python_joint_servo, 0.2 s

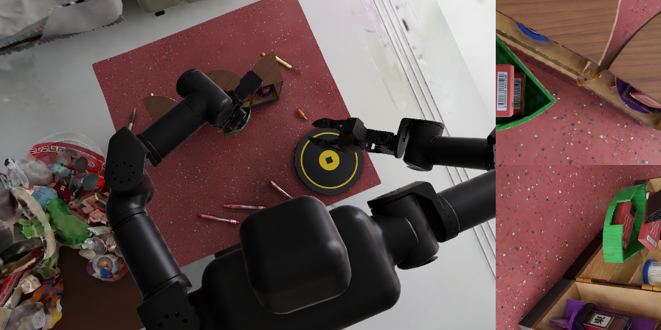R joints -1 -88 59 -115 -46 -17 3, 305 -251 143, 53 63 -57, 76 -64 0, 39. L joints -84 10 -97 -78 92 70 14, 441 -39 155, 10 -15 -98, -90 -42 -3, 33. Camera 138 42 1349, 12 -5 -99, -38 -92 0
right.servo_j([-0.020, -1.531, 1.035, -2.012, -0.802, -0.292, 0.044])
right.gripper.move(0.039)
left.servo_j([-1.470, 0.179, -1.693, -1.365, 1.614, 1.215, 0.236])
left.gripper.move(0.033)

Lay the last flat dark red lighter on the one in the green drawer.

left.servo_j([-1.481, 0.176, -1.708, -1.365, 1.622, 1.207, 0.233])
left.gripper.move(0.016)
